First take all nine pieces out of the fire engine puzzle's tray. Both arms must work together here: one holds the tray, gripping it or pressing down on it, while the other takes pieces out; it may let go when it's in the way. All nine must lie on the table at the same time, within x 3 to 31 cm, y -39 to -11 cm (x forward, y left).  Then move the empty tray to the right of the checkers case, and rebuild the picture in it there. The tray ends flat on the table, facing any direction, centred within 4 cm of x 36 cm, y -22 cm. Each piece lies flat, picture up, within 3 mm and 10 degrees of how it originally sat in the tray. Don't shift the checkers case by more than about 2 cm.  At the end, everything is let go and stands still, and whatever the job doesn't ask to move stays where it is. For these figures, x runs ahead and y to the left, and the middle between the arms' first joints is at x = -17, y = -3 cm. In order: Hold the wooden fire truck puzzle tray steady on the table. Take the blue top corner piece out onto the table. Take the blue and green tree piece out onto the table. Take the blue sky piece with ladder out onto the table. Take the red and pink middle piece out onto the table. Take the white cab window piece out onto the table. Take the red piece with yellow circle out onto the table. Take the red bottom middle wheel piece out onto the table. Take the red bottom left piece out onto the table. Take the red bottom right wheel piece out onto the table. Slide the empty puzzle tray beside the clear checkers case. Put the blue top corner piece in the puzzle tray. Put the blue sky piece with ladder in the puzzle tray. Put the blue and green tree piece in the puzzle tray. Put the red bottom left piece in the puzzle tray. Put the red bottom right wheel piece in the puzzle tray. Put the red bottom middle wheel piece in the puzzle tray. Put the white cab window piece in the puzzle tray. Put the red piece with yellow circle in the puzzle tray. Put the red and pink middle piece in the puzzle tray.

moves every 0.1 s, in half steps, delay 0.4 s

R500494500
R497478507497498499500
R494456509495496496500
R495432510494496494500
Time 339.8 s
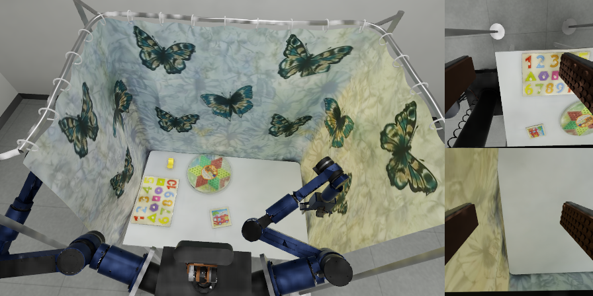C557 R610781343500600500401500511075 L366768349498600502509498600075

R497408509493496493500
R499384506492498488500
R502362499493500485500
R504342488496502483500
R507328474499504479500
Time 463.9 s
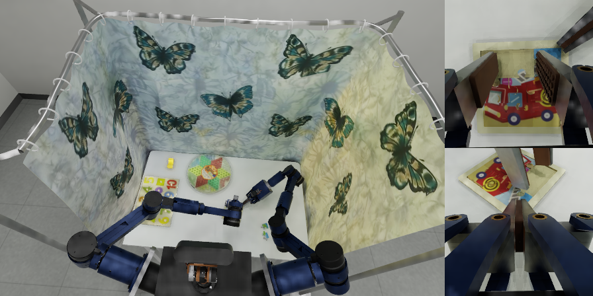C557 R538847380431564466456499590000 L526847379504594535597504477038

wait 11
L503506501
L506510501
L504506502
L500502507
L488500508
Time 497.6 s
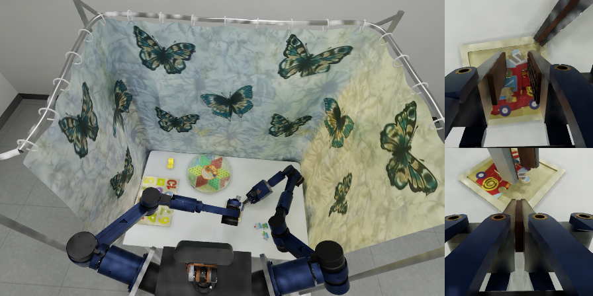C557 R539847380431564466456499590000 L531844375511594531594500465021

L560502428499550498500
L559500426501550497500
L555498431502548496500
L550498434502544496500
L543498441502540496500
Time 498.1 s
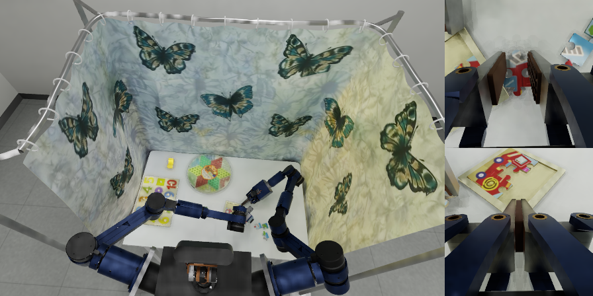C557 R539847380431564466456499590000 L546845359522595521569500428021

L535498451502532496500
L527498464501522497500
L516498478501514497500
L506498491
hold
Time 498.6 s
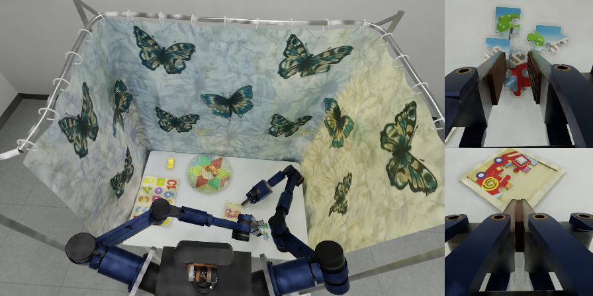C557 R539847380431564466456499590000 L559844342532594512534500406021

hold
hold
hold
hold
hold
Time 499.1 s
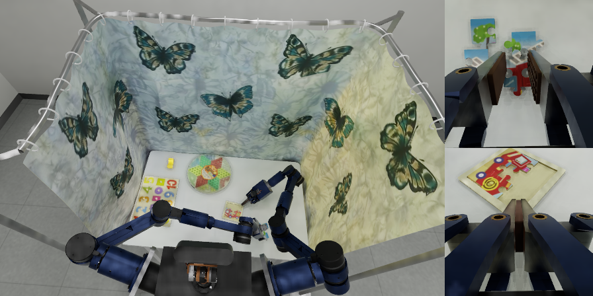C557 R539847380431564466456499590000 L562844338534593509526500403021

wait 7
L500508500
L500516500
L499518498
L499516498
L499510498
L500508500
L500510500
L499506498500498500518
L499502498500500500518
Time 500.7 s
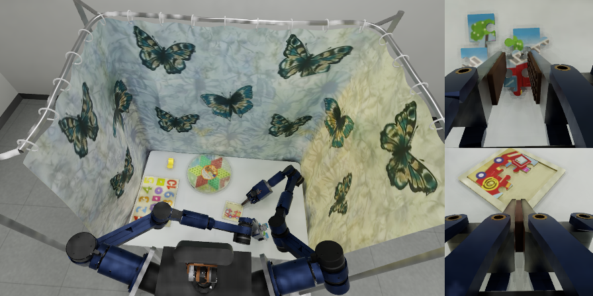C557 R539847380431564466456499590000 L562847339534593509526500403021

L500500500500500500513
hold
hold
hold
hold
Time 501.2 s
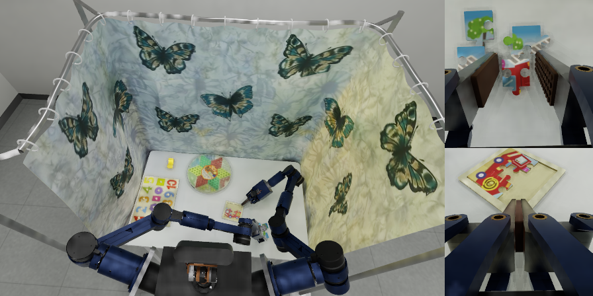C557 R539847380431564466456499590000 L562848338535593509526500403037

L500494500
L500490500
L500480500
L500472500
L501474502
L501486502
hold
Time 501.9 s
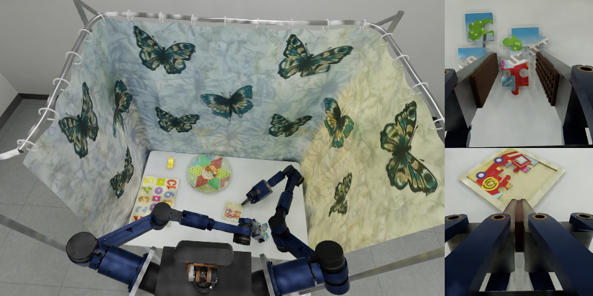C557 R539847380431564466456499590000 L562847338535593509526500403038

hold
hold
hold
hold
hold
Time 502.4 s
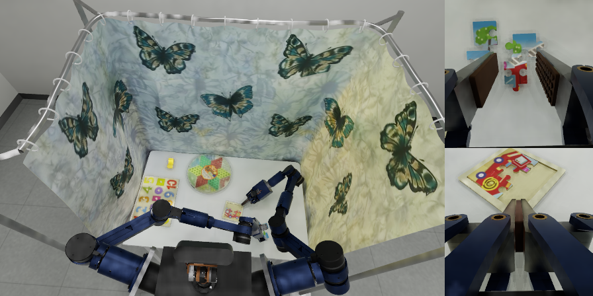C557 R539847380431564466456499590000 L563843338535593510526500403038

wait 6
L497502502499498503500
L488504510499492503500
L477504520499484503500
L464508533498478504500
L453508542497472507500
L442510547497464507500
L437508550499460506500
L431508556499458506500
L426506559500456504500
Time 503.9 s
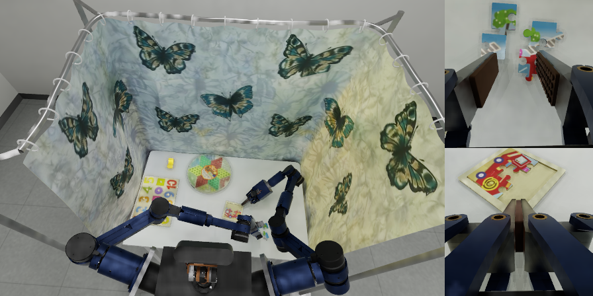C557 R539847380431564466456499590000 L556844343530595512539500408038

L424506559503454505500
L424504556505454504500
L427502552506456501500
L430500550506458498500
L436498544506462498500
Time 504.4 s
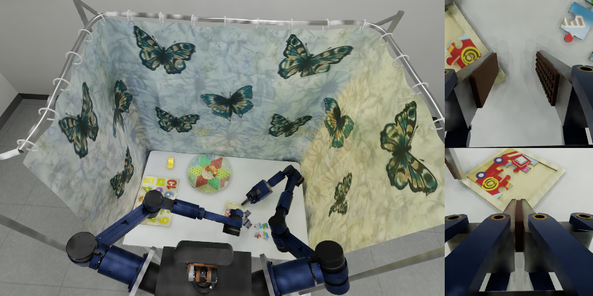C557 R539847380431564466456499590000 L538846357518596521573502431038

L443496537504468500500
L455496529504474500500
L467498523504480500500
L482500512503490498500
L492500505
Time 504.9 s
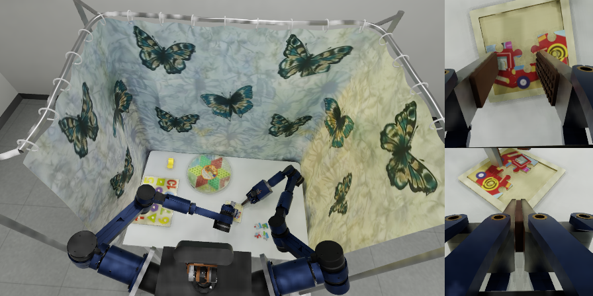C557 R539847380431564466456499590000 L520846370508595531594504465038

hold
hold
hold
hold
hold
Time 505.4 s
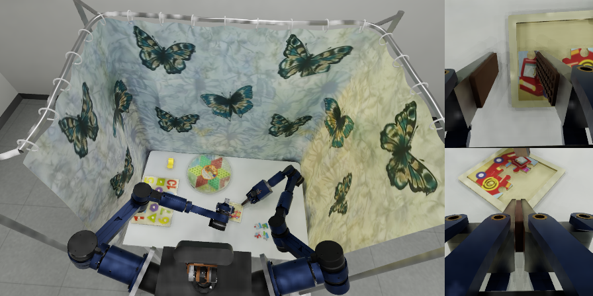C557 R539847380431564466456499590000 L514846374505594535597504476038

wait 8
L502508503
L503516508500498500500
L500514504
L500510500
L509504506
L516502511
L513500509
L512500507
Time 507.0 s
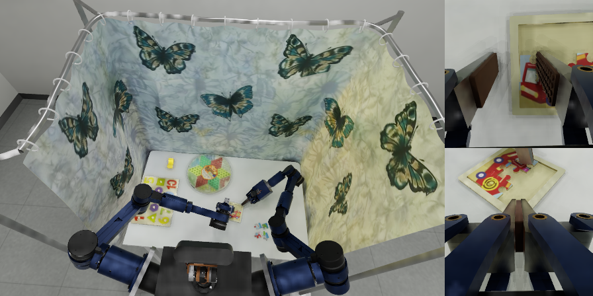C557 R539847380431564466456499590000 L514848375504594535597504478038

L514500507
L514500507
L512500507
L510500508
L512500507
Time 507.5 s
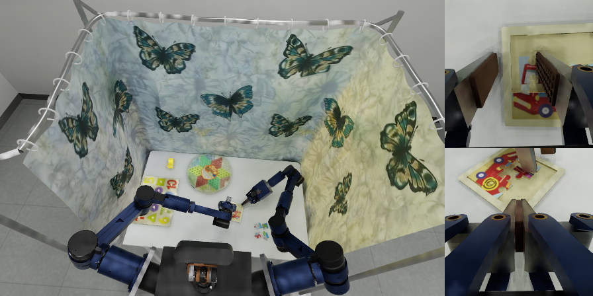C557 R539847380431564466456499590000 L517849378504594535597504478038

L512500507
L507496503
L502492499
L503494501
L506498501
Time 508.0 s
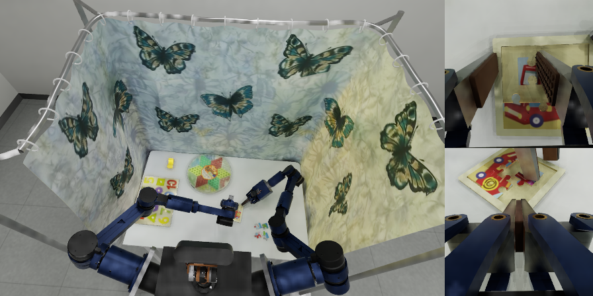C557 R539847380431564466456499590000 L520849380504594535597504478038

L507498500499500498500
L506498498
L504498500499500498500
L504498500
L506498501501500497500
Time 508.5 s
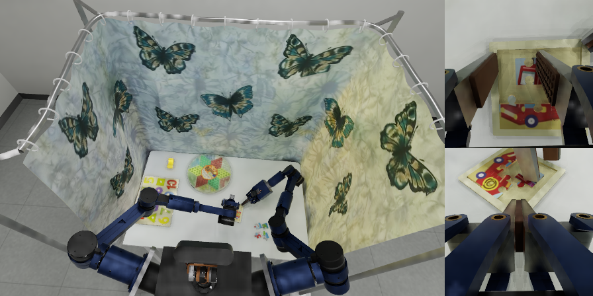C557 R539847380431564466456499590000 L521848380504594535597504478038

L507500500
L504500500
L504498500499500498500
L504498500
L504500500
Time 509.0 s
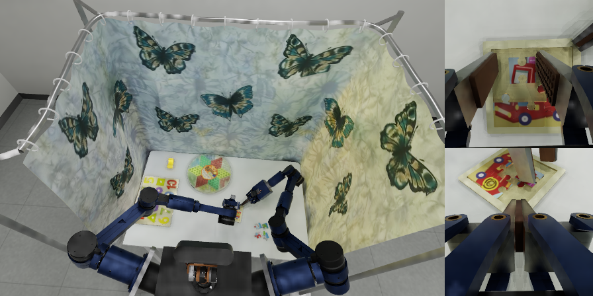C557 R539847380431564466456499590000 L523847380506594534597502477038

hold
hold
L500502500
L502504499
hold
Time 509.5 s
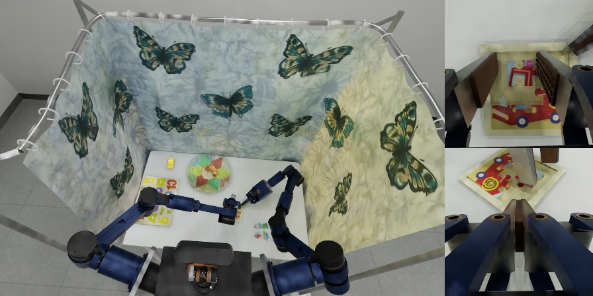C557 R539847380431564466456499590000 L524847380507594534597501478038

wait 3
L500502500499498498500
L500504500
L501504497
L500504500
L500504500
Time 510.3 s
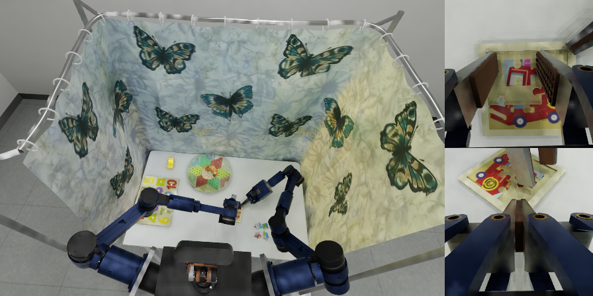C557 R539847380431564466456499590000 L524847380507594534597501478038

hold
L500502500500498500495
L500500500500498500495
L500500500500500500495
L500500500500500500495
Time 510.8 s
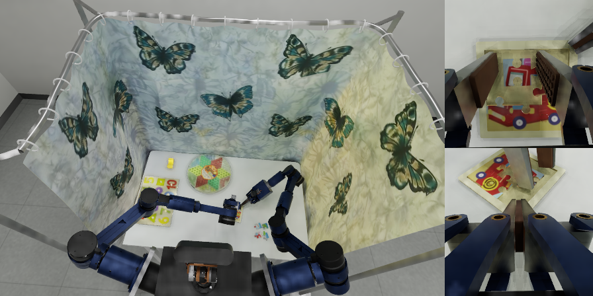C557 R539847380431564466456499590000 L524848380507594533598500478038

L500500500500500500495
L500500500500500500495
L500500500500500500495
L500500500500500500495
hold
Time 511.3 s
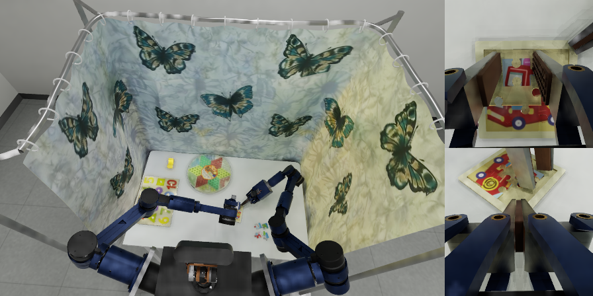C557 R539847380431564466456499590000 L524848380507594534598500479030

hold
hold
hold
L500502500
L500504500
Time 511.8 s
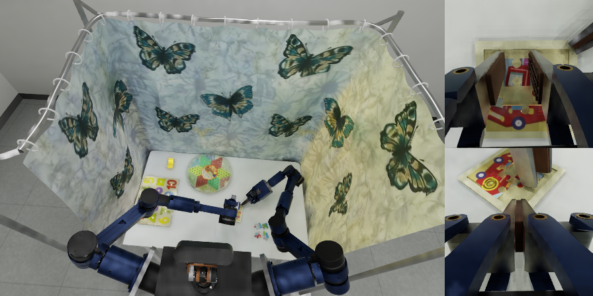C557 R539847380431564466456499590000 L524848380507594534598500479023

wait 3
L500502500500500500495
L500500500500500500495
L499500498500500500495
L500500500500500500495
L500502500500500500495
L500500500500500500495
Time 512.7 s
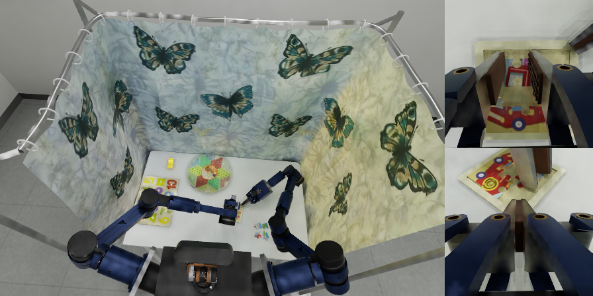C557 R539847380431564466456499590000 L524849380507594534598500479022

L500500500500500500508
hold
hold
hold
hold
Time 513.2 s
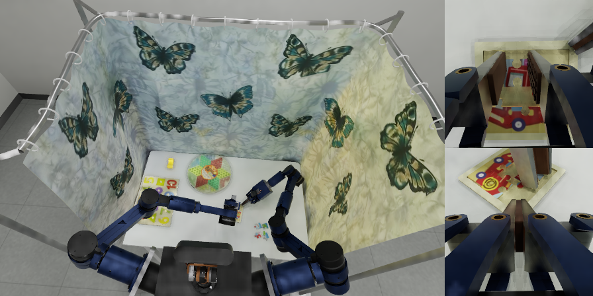C557 R539847380431564466456499590000 L524849380507594534598500478021

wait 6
L500496500
L500490500
L500480500
L500474500
L501470502
L501480502
L499492503
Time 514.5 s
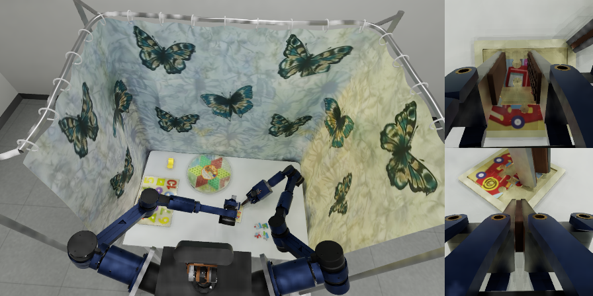C557 R539847380431564466456499590000 L525848379508594534598500478021

hold
hold
hold
hold
hold
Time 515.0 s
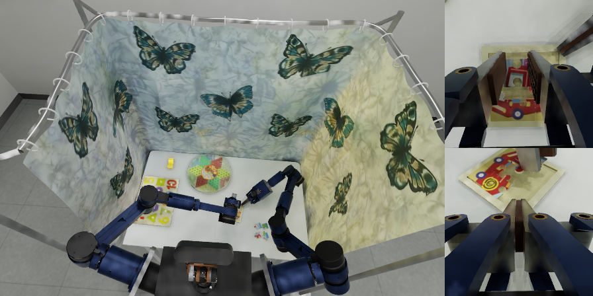C557 R539847380431564466456499590000 L525843380508594534598500478021

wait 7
L507500493500506500500
L525498479498524501500
L544494462498544501500
L556490450499556498500
L555488445499558498500
L545490455502550499500
L528492470502530499500
L510496486500510500500
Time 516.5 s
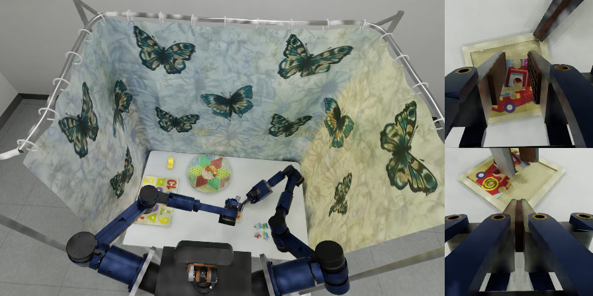C557 R539847380431564466456499590000 L531842374515594530590500456021

L503498498
hold
hold
hold
hold
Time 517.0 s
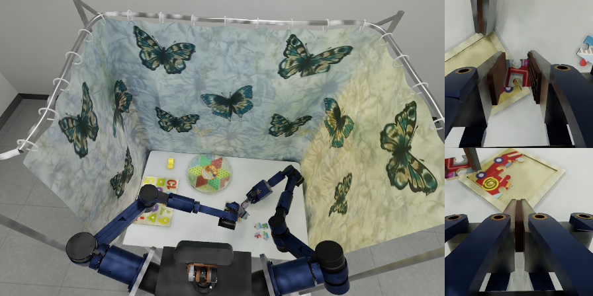C557 R539847380431564466456499590000 L539840366523594525573500432021

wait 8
L503502498500504500500
L511506488500514500500
L523508476499526503500
L532510468498534504500
L537512462498538501500
L541510460499540498500
L539508461499540498500
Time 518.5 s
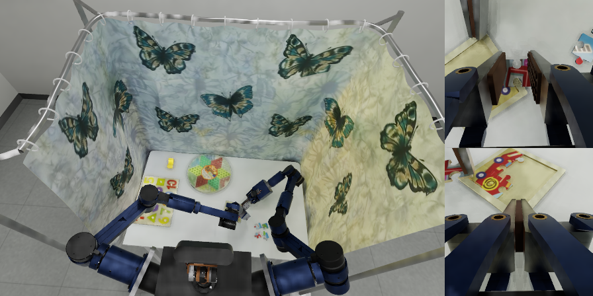C557 R539847380431564466456499590000 L541841364525594523567501426021

L535506466501536497500
L529504474501526497500
L516502485499514498500
L507500493
hold
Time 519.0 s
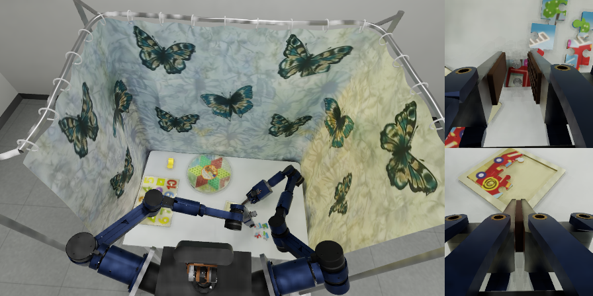C557 R539847380431564466456499590000 L551844354531594512535500406021

hold
hold
hold
hold
hold
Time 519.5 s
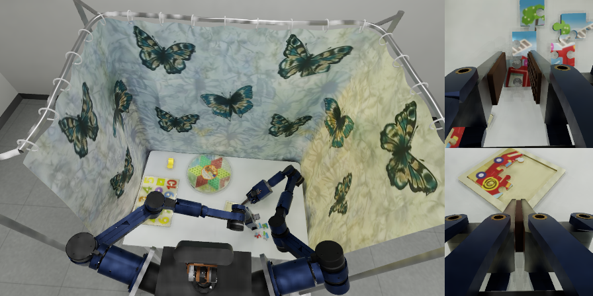C557 R539847380431564466456499590000 L554844351533594509526500404021

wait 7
L500508500
L498516501
L499518498
L499516498
L500510500
L500510500
L500510500
L499506498500500500518
L500502500500500500518
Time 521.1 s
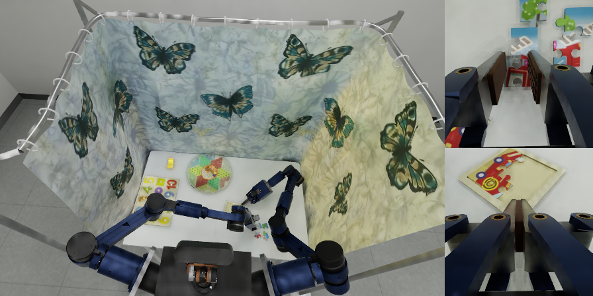C557 R539847380431564466456499590000 L554847351533594509526500404021

L500500500500500500513
hold
hold
hold
hold
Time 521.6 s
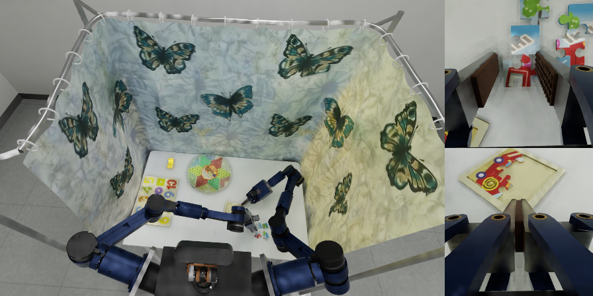C557 R539847380431564466456499590000 L554849351533594509526500403037

L500494500
L500488500
L501480502
L501474502
L501474502
L499486503
L498496501
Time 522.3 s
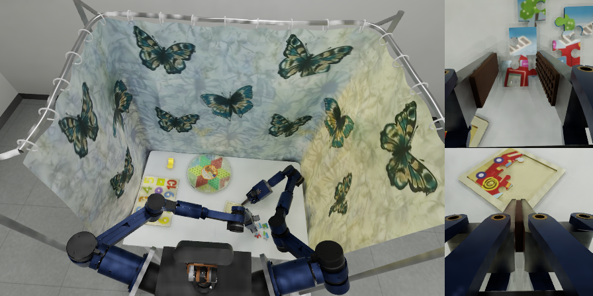C557 R539847380431564466456499590000 L554847351534594509526500403038

hold
hold
hold
hold
hold
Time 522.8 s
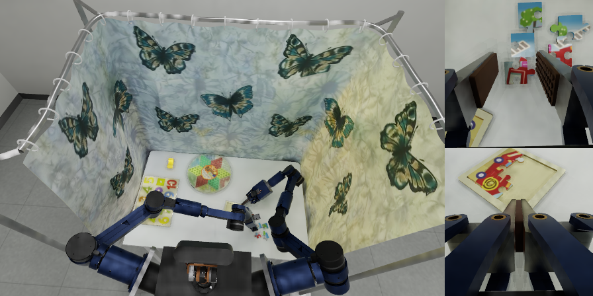C557 R539847380431564466456499590000 L554843351534594509526500403038

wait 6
L498500501
L493502504499492503500
L486506511499484503500
L479508516499478506500
L471508518497470507500
L469508522499464506500
L464508526500462504500
L461508528500458504500
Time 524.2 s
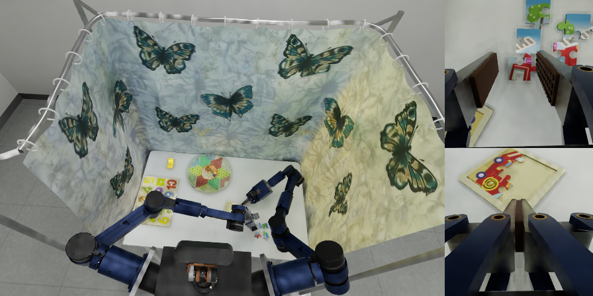C557 R539847380431564466456499590000 L552844353531594511534500406038

L459506529500454504500
L460504530502454503500
L460502530504456502500
L462502529506456501500
L464500528506458501500
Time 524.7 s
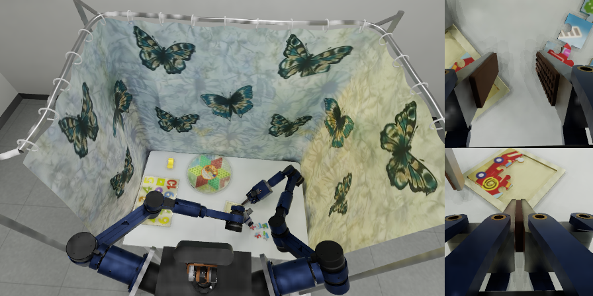C557 R539847380431564466456499590000 L542846359521596520566501425038

L467498523506464498500
L474496522506468498500
L477498520504474500500
L482498516504480500500
L490498507503488498500
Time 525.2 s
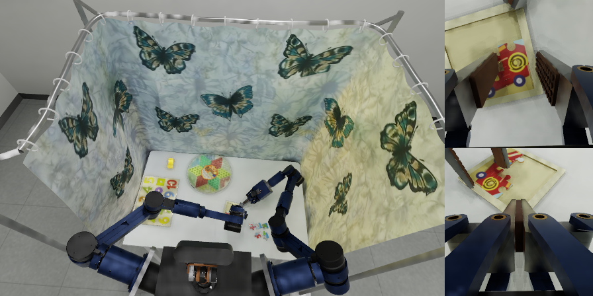C557 R539847380431564466456499590000 L532846367509595530591504459038

hold
hold
hold
hold
hold
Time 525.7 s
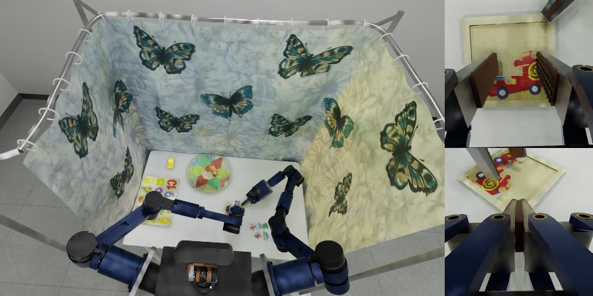C557 R539847380431564466456499590000 L527846371504594535597504477038

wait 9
L499510506
L499520513
L500518507
L500510500
L492504503
L483502511
L481500515
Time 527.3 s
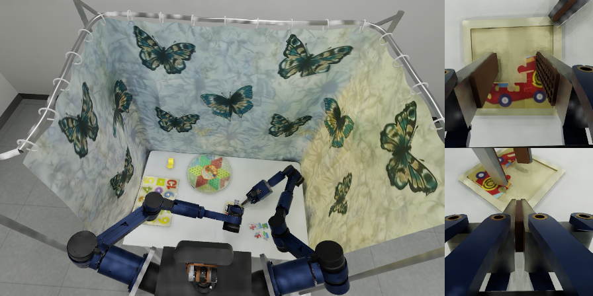C557 R539847380431564466456499590000 L527848373504594535597504478038

L480500513
L488500508
L488500508
L487500509
L488500510
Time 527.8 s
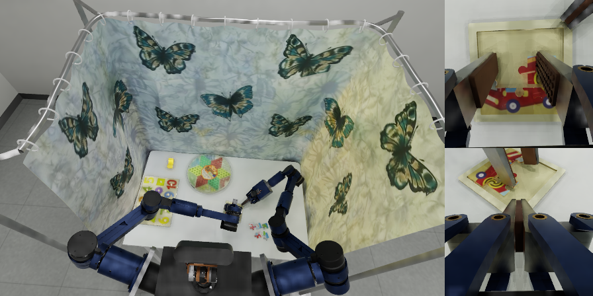C557 R539847380431564466456499590000 L524849375505594535597504477038

L494498506
L498494501
L504494500
L511496498
L512498497499500498500
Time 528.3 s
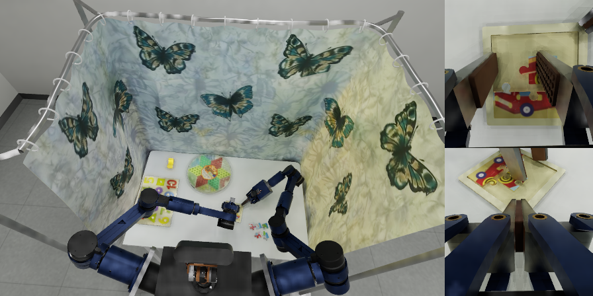C557 R539847380431564466456499590000 L521849376504594535597504477038

L511498495
L508498497
L508500497499500498500
L509498499
L506498498501500497500
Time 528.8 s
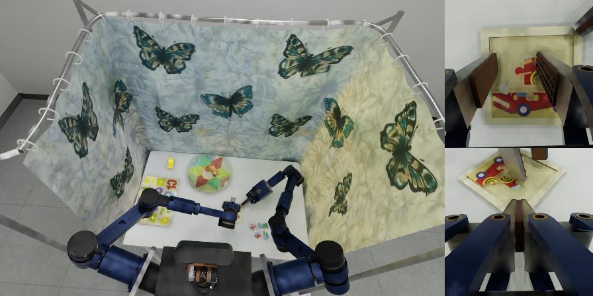C557 R539847380431564466456499590000 L523848376505594535597503478038

L508500497
L506500498
L504498500
L505500497
L504500500499500498500
